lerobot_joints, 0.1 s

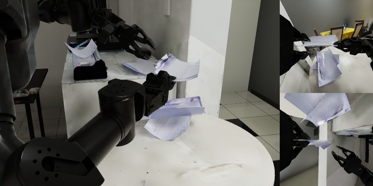R joints -9 -38 46 -118 57 6 4, 451 19 204, 70 72 1, 0 -1 100, 4. L joints -32 81 -51 -153 -25 41 -38, 424 172 263, 74 -35 -57, -47 33 -82, 37. Camera 164 -751 462, 22 91 -35, 97 -23 0
{"right_j1.pos": -9.2, "right_j2.pos": -38.0, "right_j3.pos": 45.9, "right_j4.pos": -117.9, "right_j5.pos": 57.3, "right_j6.pos": 5.7, "right_j7.pos": 4.1, "right_grip.pos": 3, "left_j1.pos": -32.2, "left_j2.pos": 80.8, "left_j3.pos": -51.2, "left_j4.pos": -152.6, "left_j5.pos": -25.2, "left_j6.pos": 41.0, "left_j7.pos": -38.1, "left_grip.pos": 34}

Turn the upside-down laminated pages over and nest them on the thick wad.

{"right_j1.pos": -9.2, "right_j2.pos": -38.0, "right_j3.pos": 45.9, "right_j4.pos": -117.8, "right_j5.pos": 57.3, "right_j6.pos": 5.7, "right_j7.pos": 4.1, "right_grip.pos": 0, "left_j1.pos": -33.0, "left_j2.pos": 76.7, "left_j3.pos": -52.3, "left_j4.pos": -149.5, "left_j5.pos": -28.4, "left_j6.pos": 40.2, "left_j7.pos": -41.2, "left_grip.pos": 34}
